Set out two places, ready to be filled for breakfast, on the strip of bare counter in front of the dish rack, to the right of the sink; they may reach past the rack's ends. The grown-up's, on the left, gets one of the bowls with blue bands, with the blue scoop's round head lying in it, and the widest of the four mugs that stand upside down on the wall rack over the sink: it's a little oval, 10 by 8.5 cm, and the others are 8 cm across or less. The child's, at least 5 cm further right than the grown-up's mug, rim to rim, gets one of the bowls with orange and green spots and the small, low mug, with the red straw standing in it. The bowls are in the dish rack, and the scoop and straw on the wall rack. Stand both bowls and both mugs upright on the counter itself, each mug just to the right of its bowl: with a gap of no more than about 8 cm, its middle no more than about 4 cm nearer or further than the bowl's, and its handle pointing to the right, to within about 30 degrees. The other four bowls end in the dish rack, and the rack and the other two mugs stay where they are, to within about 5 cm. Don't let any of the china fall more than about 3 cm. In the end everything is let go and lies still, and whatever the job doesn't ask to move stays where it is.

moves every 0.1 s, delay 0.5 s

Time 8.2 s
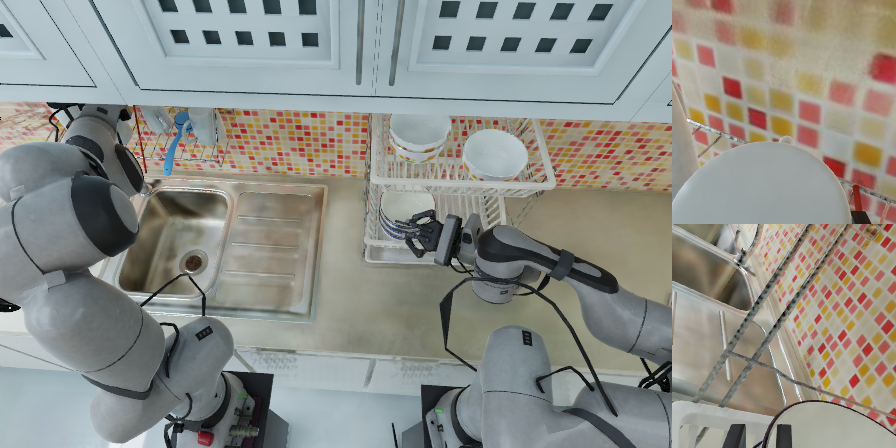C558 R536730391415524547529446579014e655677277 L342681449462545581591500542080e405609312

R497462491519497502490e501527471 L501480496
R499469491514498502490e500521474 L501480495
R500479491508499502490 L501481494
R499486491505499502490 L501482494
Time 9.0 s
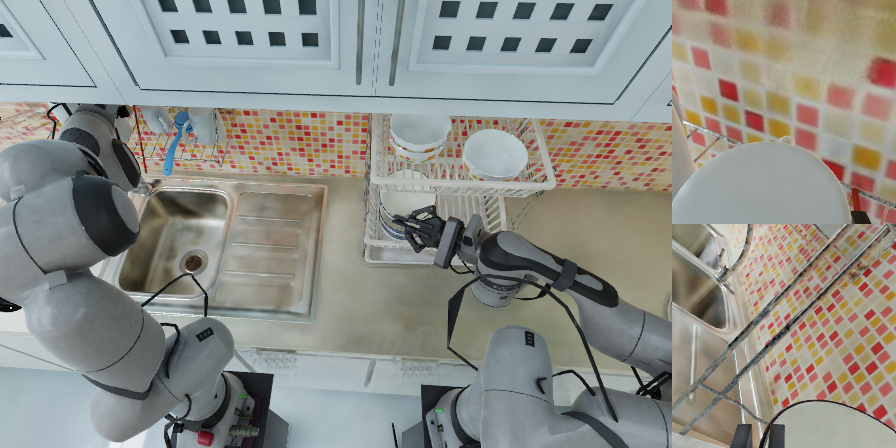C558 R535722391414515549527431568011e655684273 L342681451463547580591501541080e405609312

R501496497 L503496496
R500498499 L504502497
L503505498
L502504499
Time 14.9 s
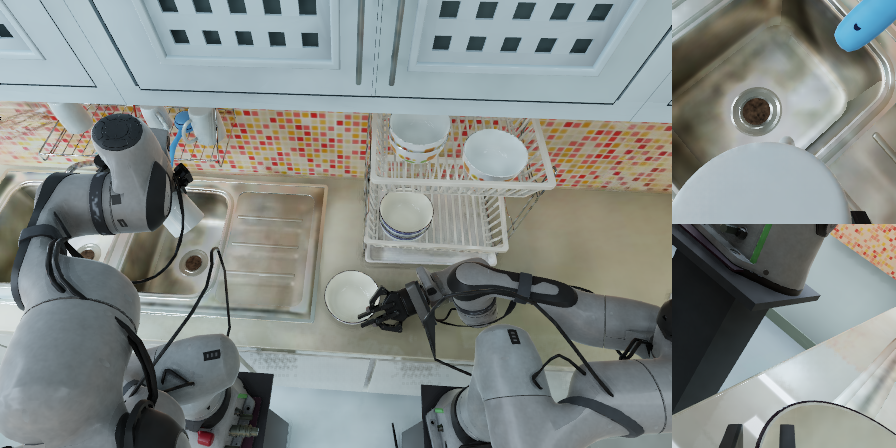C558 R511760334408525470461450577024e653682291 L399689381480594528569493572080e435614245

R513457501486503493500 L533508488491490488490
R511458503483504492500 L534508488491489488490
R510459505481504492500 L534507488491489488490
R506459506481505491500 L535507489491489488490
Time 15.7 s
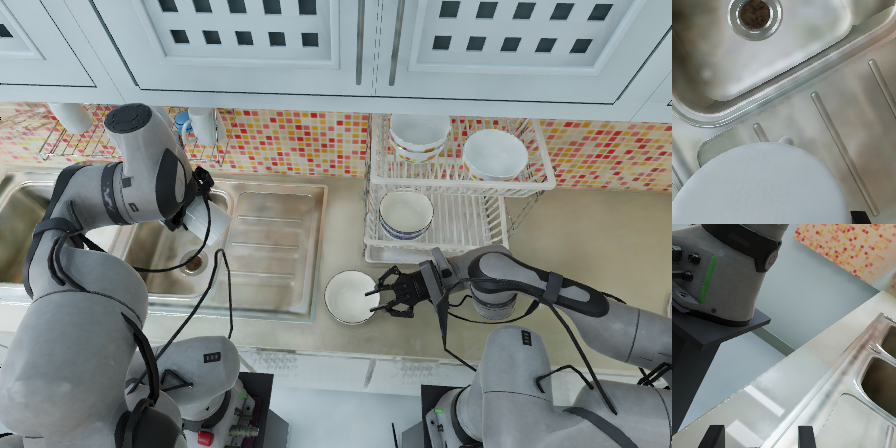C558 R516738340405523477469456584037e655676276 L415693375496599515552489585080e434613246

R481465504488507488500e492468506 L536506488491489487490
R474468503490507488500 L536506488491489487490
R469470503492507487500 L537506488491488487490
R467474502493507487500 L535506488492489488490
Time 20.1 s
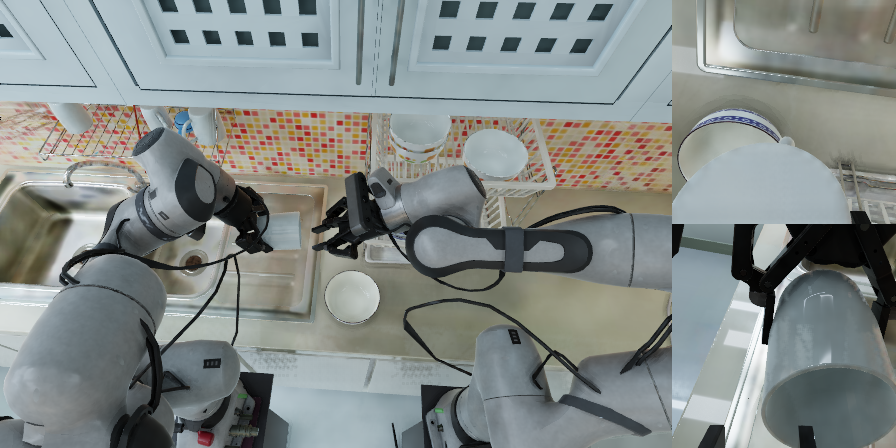C558 R484690357417556500493490599037e633631293 L458701365542591502493502600080e431612247

R501502498
R501502498
R501501498
hold
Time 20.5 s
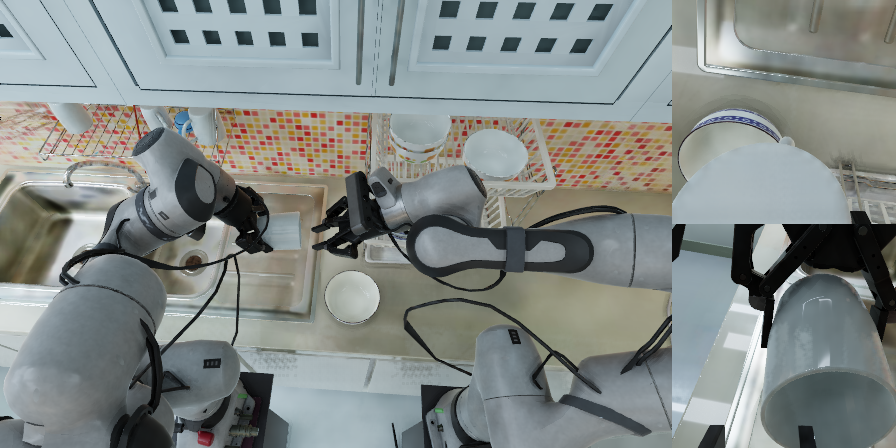C558 R484689357417556500493490599037e633631293 L458701365542591502493502600080e431612247

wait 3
R491507500
R481513499499500500500
R480513500
R475515501
R474516503
R475515505
R479513506501501499500
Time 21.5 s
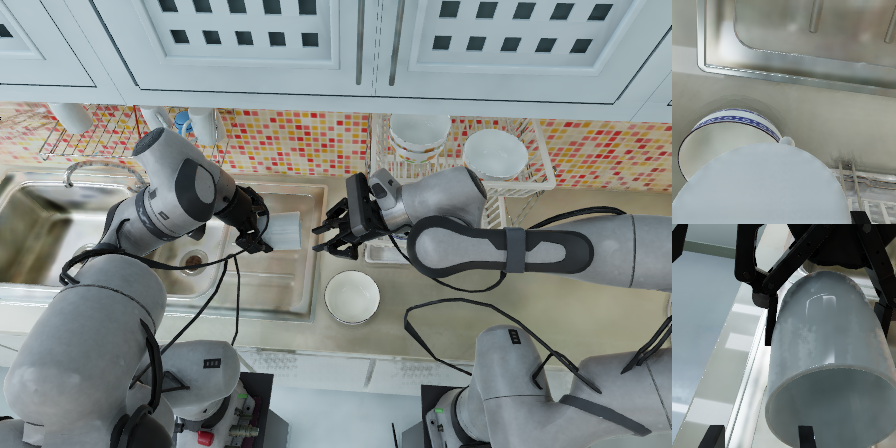C558 R484690356417555499493490599037e633632294 L458701365542591502493502600080e431612247

R481510508
R484508509
R485507509
R485506509
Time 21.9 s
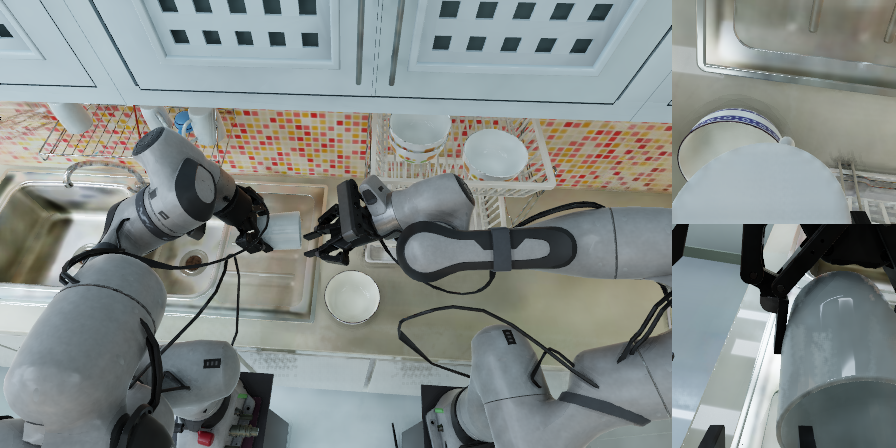C558 R479694355416554498492492599037e630631300 L458701365542591502493502600080e431612247

R485506509
R485506509
R487505509
R489504509
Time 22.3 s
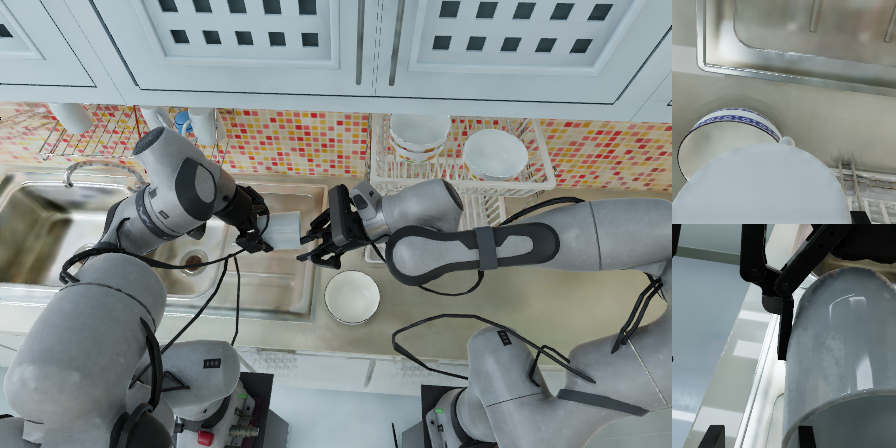C558 R475697354416554497492493599037e627631305 L458701365542591501493502600080e431612248

R491502509
R493501509
R493501509
R494501509502501499463
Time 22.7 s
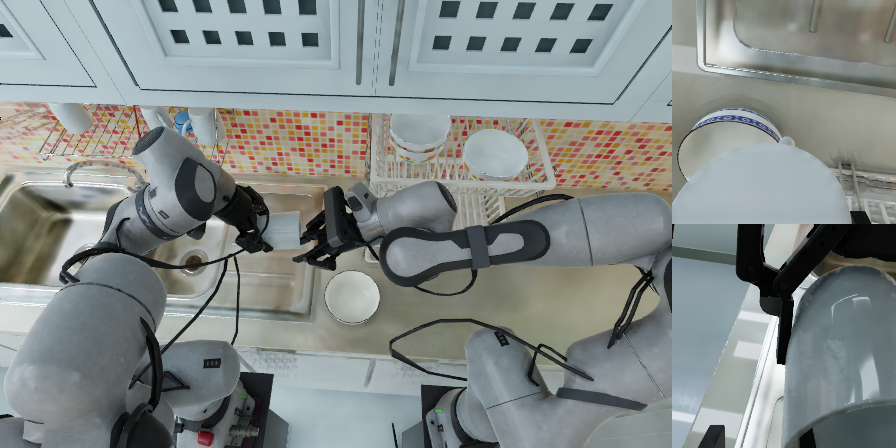C558 R473698354416554497492493599037e625630308 L458701365542591501493502600080e431612248

R494501508502501499463
R496501505501500499467
R498501503501500499476
R499500501500500500485
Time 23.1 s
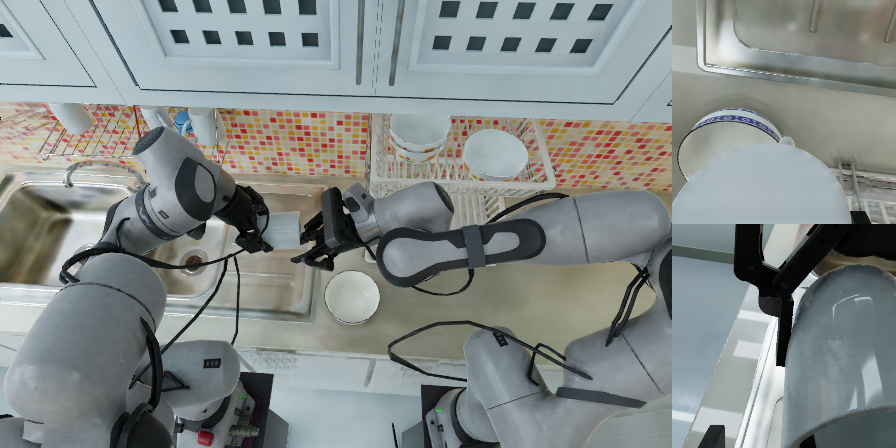C558 R472699354416554497492493599037e624630310 L458701365542591501493502600080e431612248

R500501498500500500492
R501501497499500500492
R501501497499500500492
R501501497
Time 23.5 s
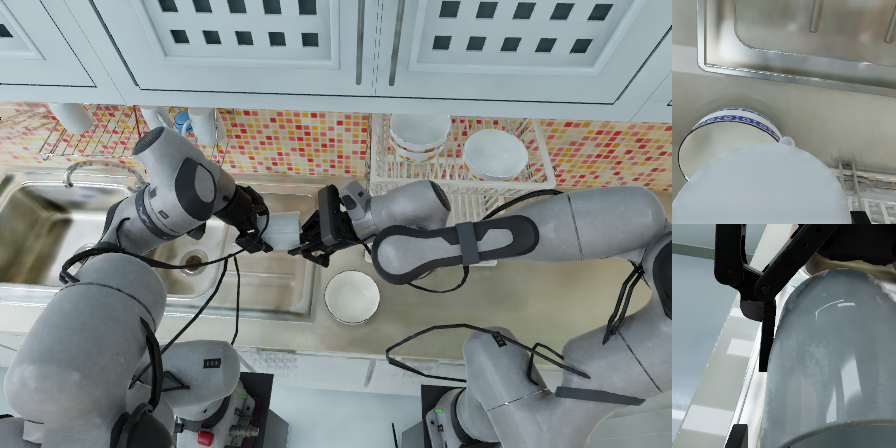C558 R470699357416555499493491599012e621628311 L458701365543591501493502600080e431612248

R501501497
R501501497
R501501497
R501501497
R501501497
R501501497
R501501498
R501501498
R501500498 L500499501501500500514
R501500498 L500499501501500500509
R508501498 L492488500501500500509
R515499501 L484478498
R521495505 L476470496
R524491507 L469466494
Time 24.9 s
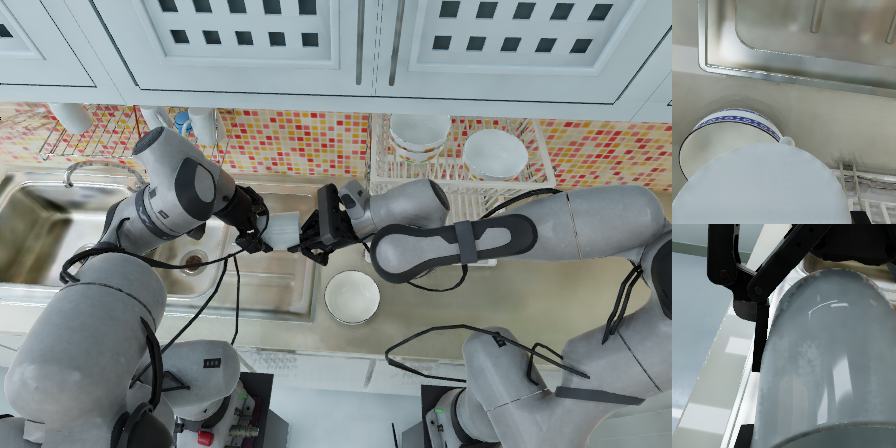C558 R470699357417555499493491599008e621628311 L458701365542591501493502600080e431612248

R528489506503499498492 L469490490498507503500
R532489503504498494492 L471515487499515506500
R536492501505498490492 L472532488499521509500
R538496501505499487492 L472539490499523510500
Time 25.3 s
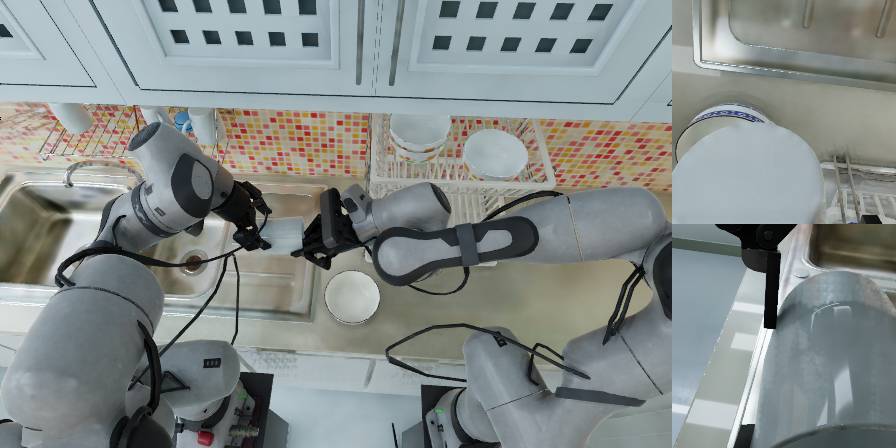C558 R473702355418557498494494600008e622628309 L457696366543590503493500600089e431612246

R539501502505500484492 L469535496500523512462
R539504503504500483492 L467530501502523513462
R538505503504501482492 L465523506503522515465
R538505504504501482492 L465518509504522516475
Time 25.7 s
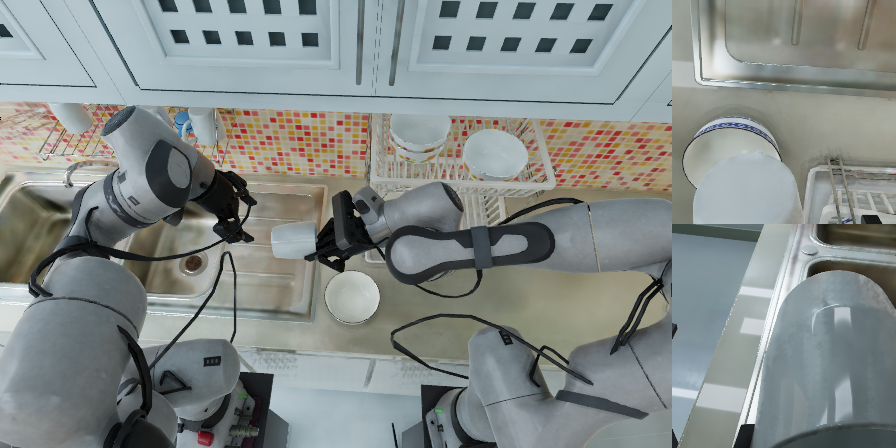C558 R481705354420560496492496600008e626627302 L449690366539592503500496600089e431613245

R539504504504501482492 L465513512505521517484
R539504504504501482492 L465511514506521517493
R540503505503501482492 L465509515506521517500
R539503505503501482492 L465509516506521516500
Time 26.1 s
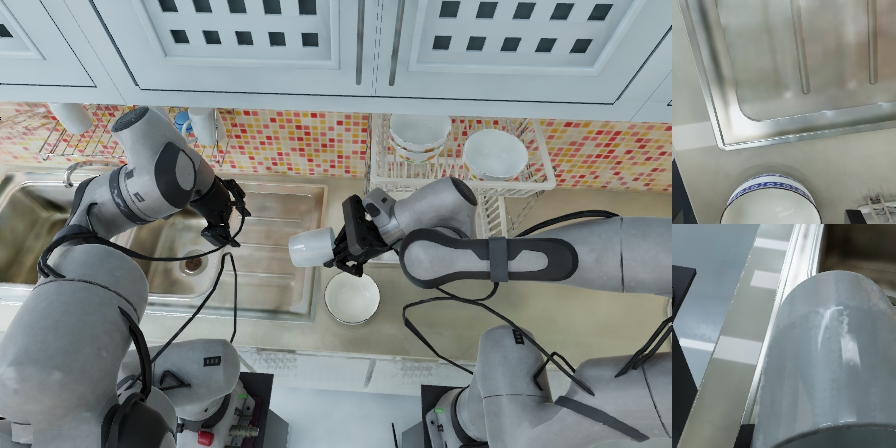C558 R492707351430571495489497599008e626623288 L441697366528596498523495597071e430611249

R539503505504502482492 L464508517507521515500
R539504506504502482492 L464507518507522515500
R539505506504502481492 L464507518508522514500
R538506506504502480492 L464507518508522513500
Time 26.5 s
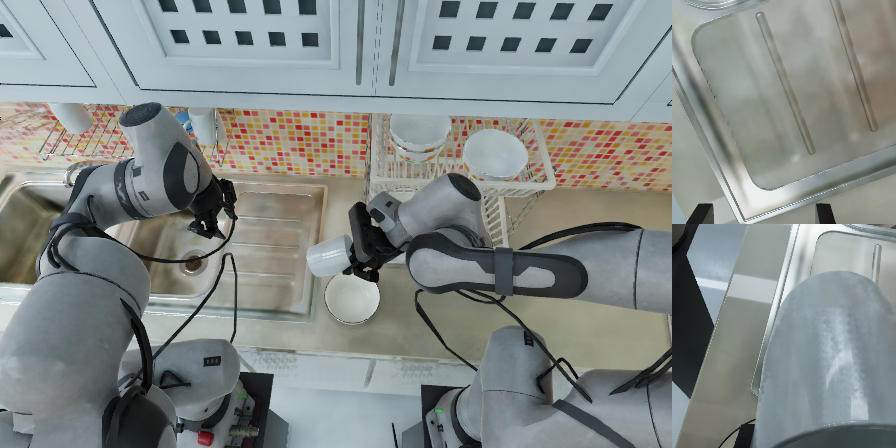C558 R503712348444583494488499599008e624620278 L431698370512599502544493590051e430610250

R537508506505503479492 L464507518509522512500
R537510507505503478492 L464507518510522511500
R536512508505504477492 L465506518510522509500
R535514508505504477492 L466505518510522508500
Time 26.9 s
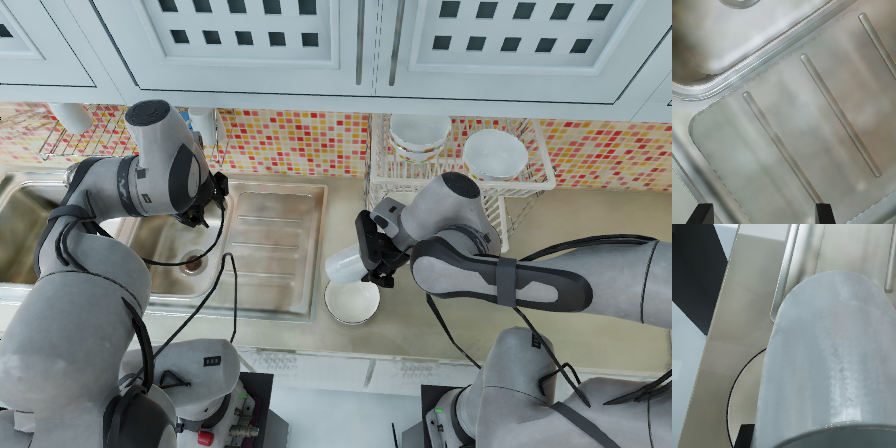C558 R514716345460591493487502599008e621618271 L422696377498599512563492577051e430610250

R532515509506505476492 L467503518511523508500
R530517510506505476492 L470502520511523507500
R528517511506506475492 L473502520511524506500
R527518512506506475492 L476503521511524506500
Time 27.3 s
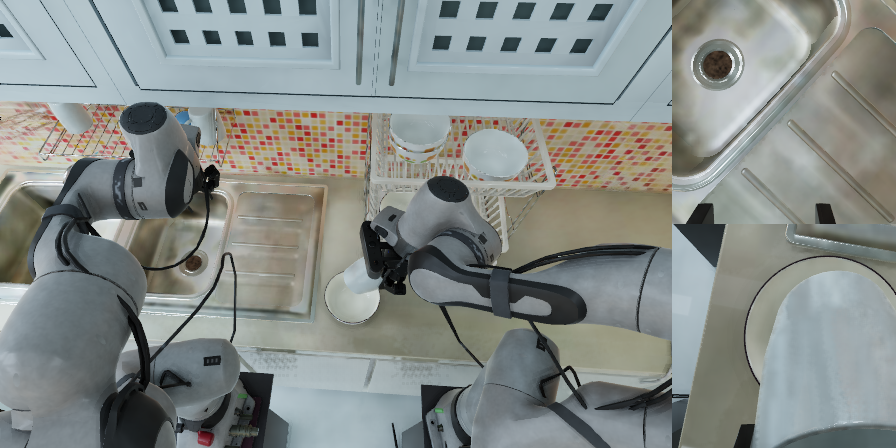C558 R525722343479598493489505599008e616615267 L413693385490596525579493561051e430610250

R526518513506506475492 L477504523511524506500
R526518514506505475492 L477505524511524506500
R518509516506504481492 L486510516507517504500
R515506518506503482492 L488511515506516503500
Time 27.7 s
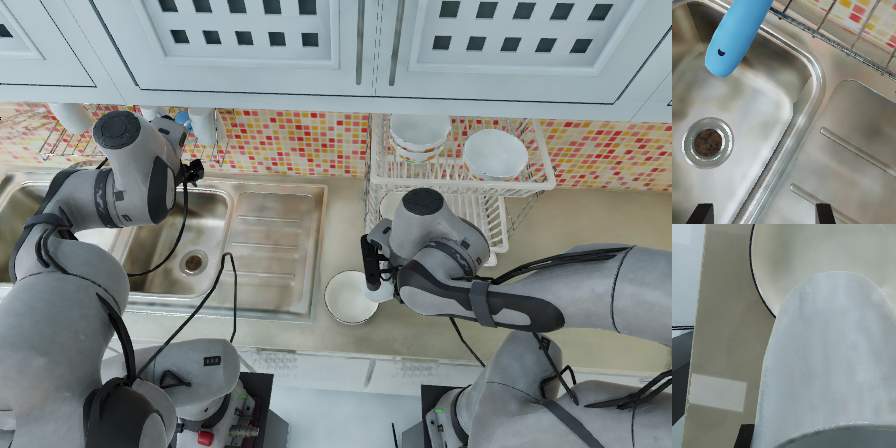C558 R534729341501600493493507600008e608611268 L404688393489591541591492541051e427610250

R513503519506503483493 L490510515505515503500
R513503519506503484492 L490509516505515503500
R508499519506502487493 L493510512503511501500
R507498518506502489492 L495510511503510500500
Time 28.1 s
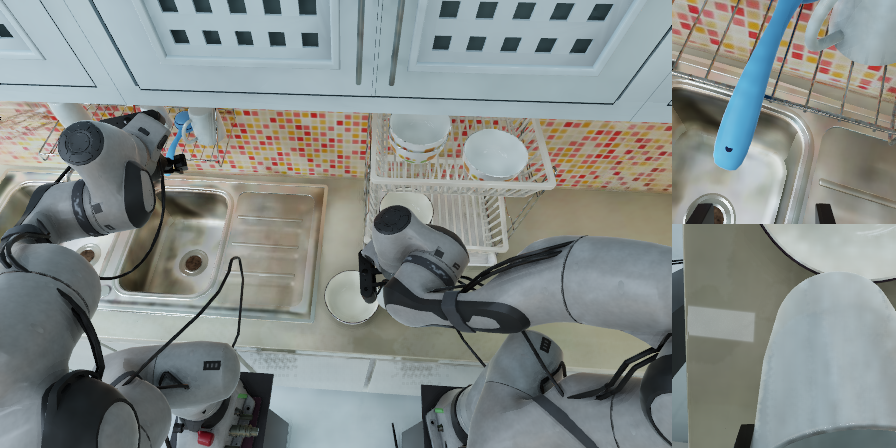C558 R541738338523597493499507600008e597606272 L396684401495584555598494518051e420609251

R505496518505502490493 L496510511503509500500
R504495517505501490493 L497510511502508500500
R504495517505501491493 L497510510502507500500
R503495517506501491493 L497510509501507500500
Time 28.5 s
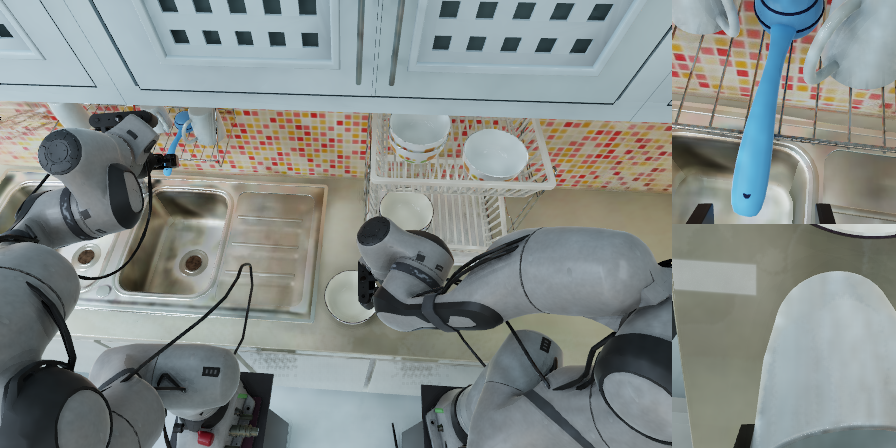C558 R546743338536593493503506600008e587603277 L391682406499579561600498504051e414609253

R502495516506501491493 L497510509502507500500
R502495516506500491493 L497511509502507500500
R500493516505500493493 L499512507501505500500
R498491516505500494493 L501513505500503499500
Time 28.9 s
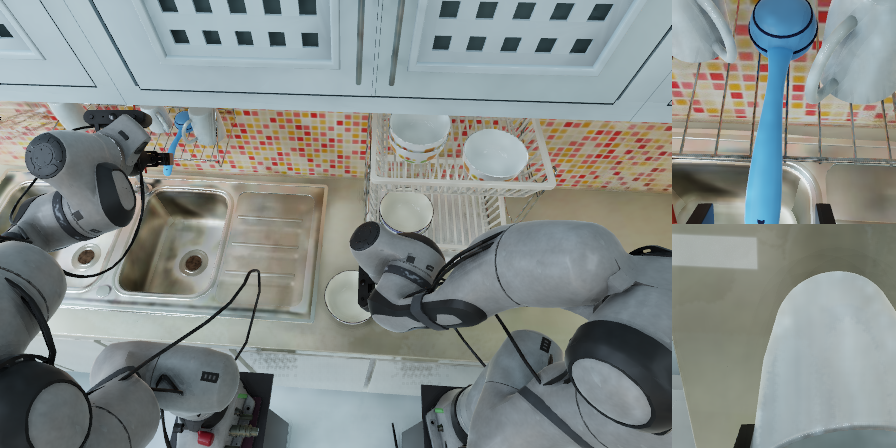C558 R549745338543590492505506600008e581603280 L389681408503576565600499496051e409609254

R496489516505499496493 L503513504
R495488516505499497493 L503513503
R495488515505499497493 L503514502
R495488515505499497493 L503514502
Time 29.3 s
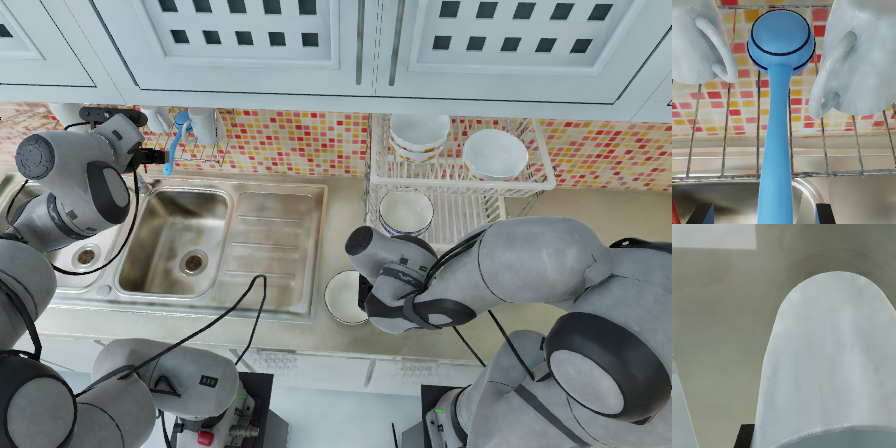C558 R551747338548587492507505600008e576603283 L387680410506574567599501490051e405610255

R495489513504499498493 L502513502
R496493508503499499493 L502510501
R499497504 L501506500
L501502499
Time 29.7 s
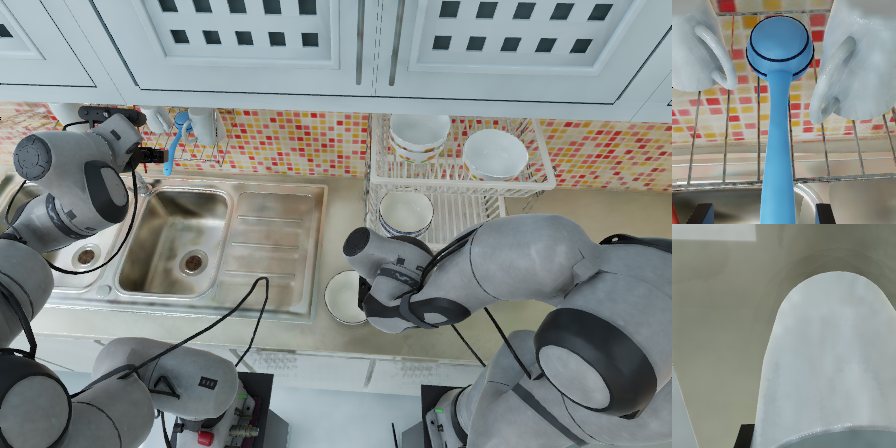C558 R551748338550586492507504600008e574603284 L387680411507573568599501488051e404610255

R502500499 L501499498
R501501498 L501499498
R501501498 L501499498
L501499498
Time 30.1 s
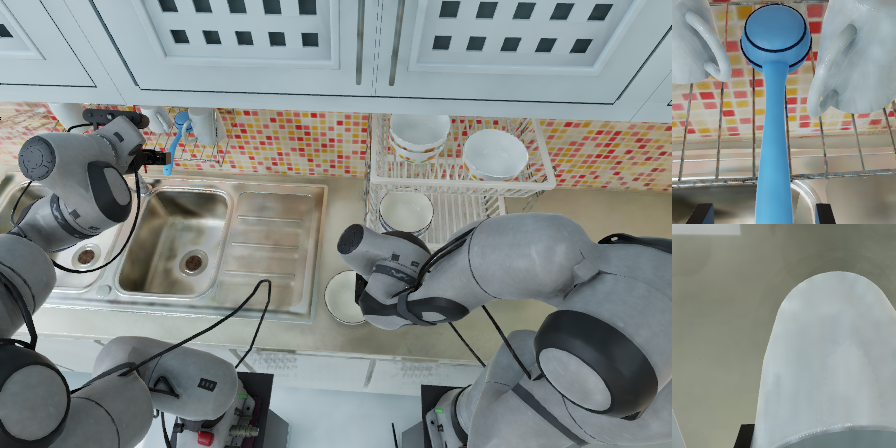C558 R550745342552585496507500600008e574603284 L387683412508574566599500488051e403609257

L501499498
L501499498
L501499498
L501499498
L501500498
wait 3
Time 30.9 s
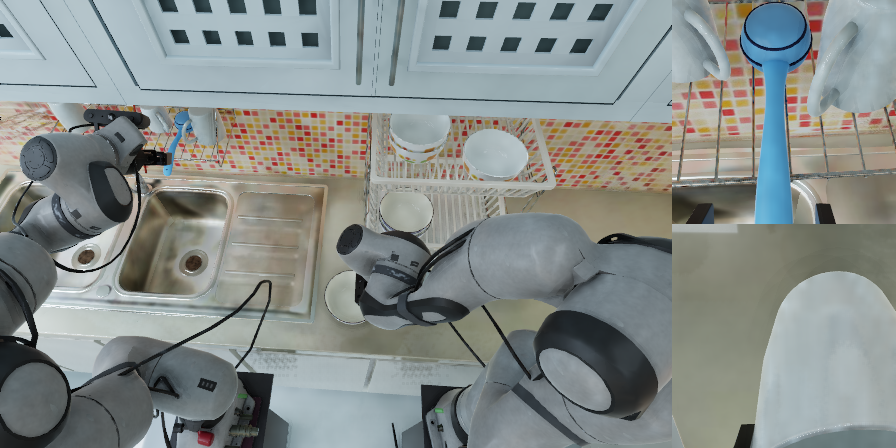C558 R550745342552585497506500600008e574603284 L387683412508574566599500488051e403609258

hold
hold
R499511501499500497493 L499509508
R500522502498500494493 L500518516
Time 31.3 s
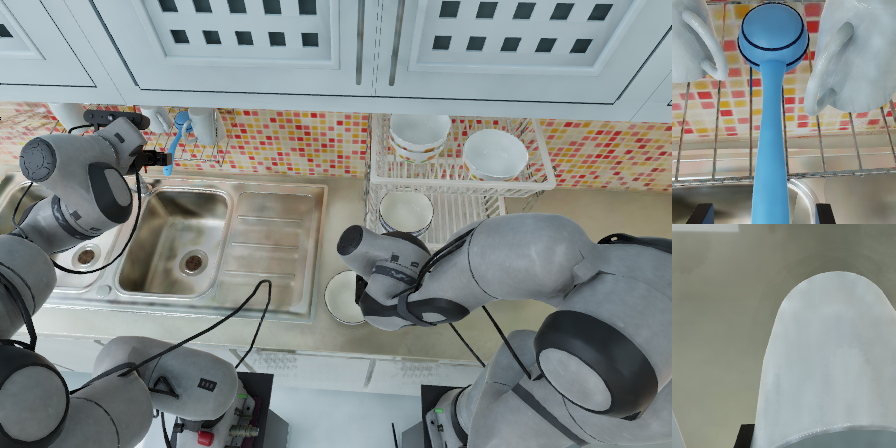C558 R550745342552585496506500600008e574603284 L388683412509574567599500488051e403609257

R500529503498500493493 L501527524499499501500
R499532504498500493493 L502533530
R498530505499500494493 L502530529
R497526506499500495493 L500524527
R496518506500501497493 L497517524
R496512506 L496512523
R496507505 L496507518
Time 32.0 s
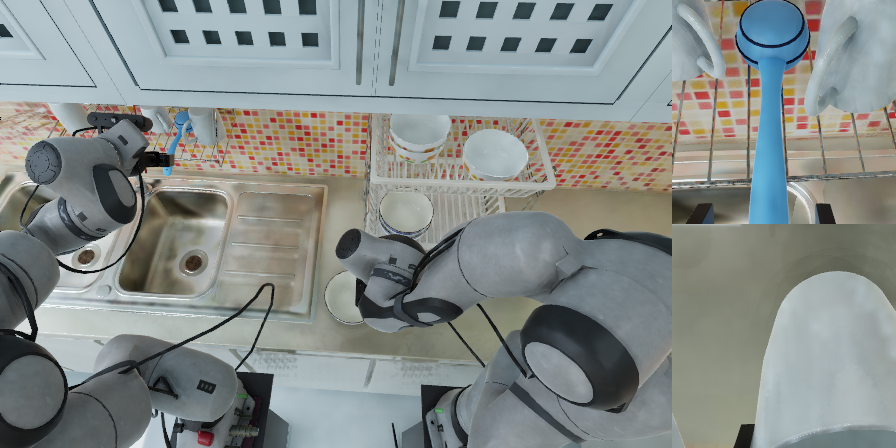C558 R551749341554584496506501600008e570603286 L388687414509574567599499488051e402608261

R497505504 L496503514
R497504503500501499527 L496500511
R497504502500501499527 L496498510
R493491502500501499526 L497498509500499501460
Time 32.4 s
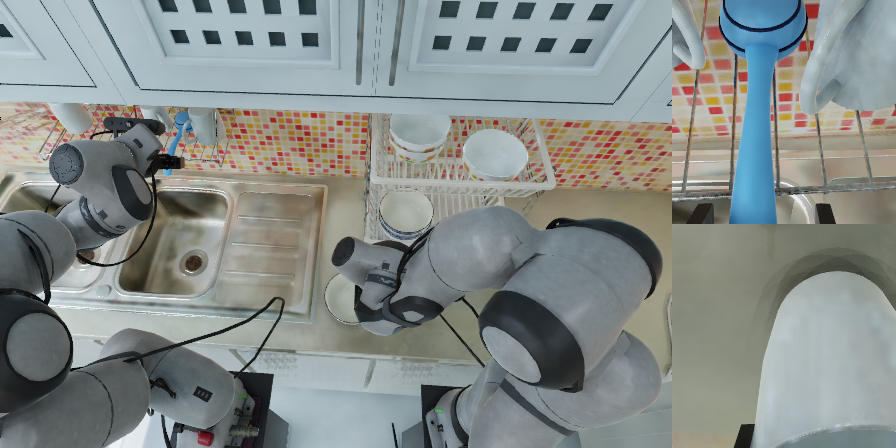C558 R551755341557582496505502600008e562605291 L390695419509574566599499488051e401606270

R490480500499501499517 L498498509500499501460
R489469499499501499508 L498499508500499501460
R488463497 L499500506500499500462
R491467495 L499501504500499500471
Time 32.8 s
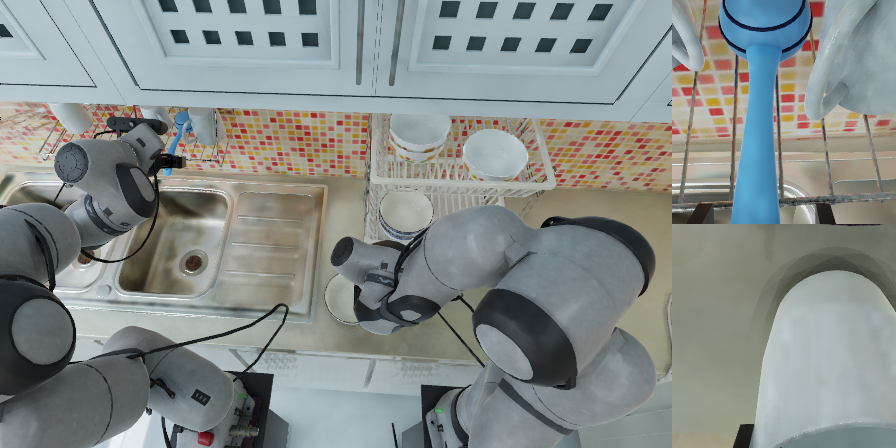C558 R551755342557582496505501600013e561605291 L390696421508575566599499488051e401606274

R495477493 L498494502507499499478
R499487492497499501500 L498488501514498499478
R502493492496499500500 L500489499513499499478
R503496492496499500500 L504489495514500498490
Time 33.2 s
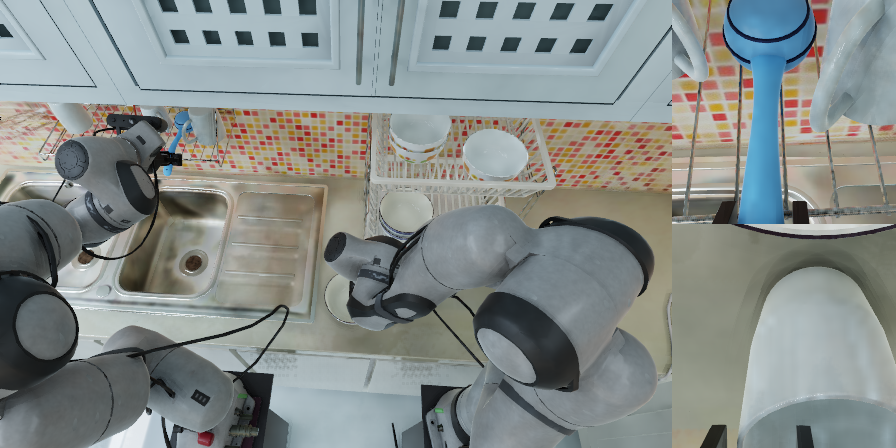C558 R548751344559581497506500600035e561605290 L389696422507574567599500489026e401605275

R503497492496499500500 L507487493514501497490
R502497492497499500500 L507485493515501497490
R502498494 L509488492512502496490
R501498495 L510489492511502496490
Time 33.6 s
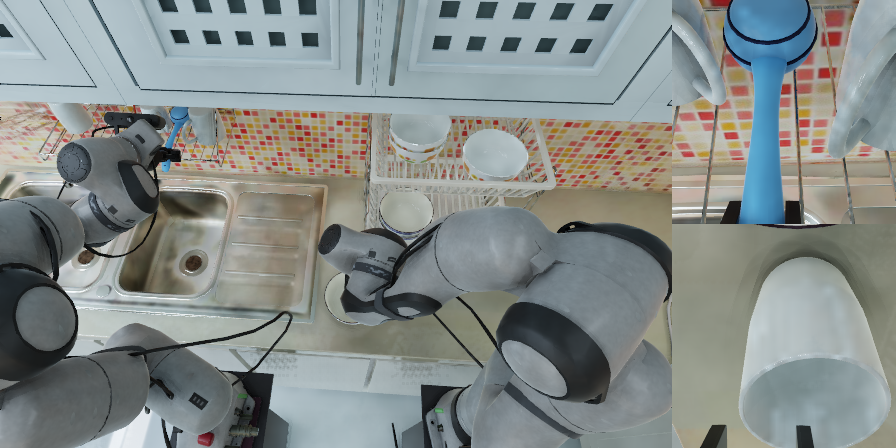C558 R545745345558581497507499600035e565604288 L387694425505570571600502491022e399606277

R501499496 L510488492512502496490
R501500497 L509487493513502497490
R501500498 L510486494514502497490
L511489494510503497490
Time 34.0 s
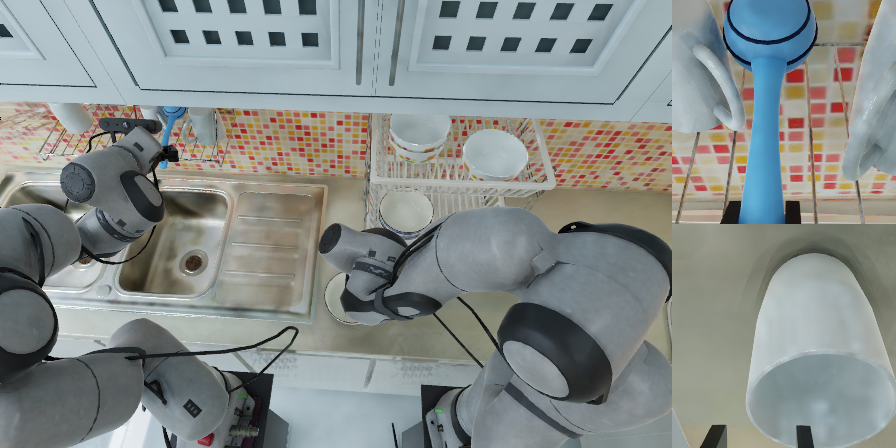C558 R546744344558581496506501600035e566604288 L386691426503560580600503494022e393608277

L513492494507504497490
L512493494505504497490
L511494494504504498490
L511495494503503498490
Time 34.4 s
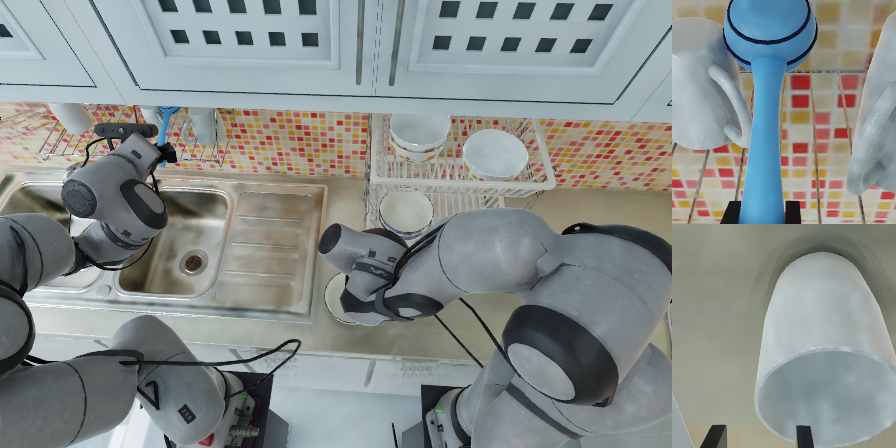C558 R546744343558581495506502600035e566603287 L385689426502552585600503496022e387610276

L511495494503503499490
L509496495503502499490
L506497496
L503498497
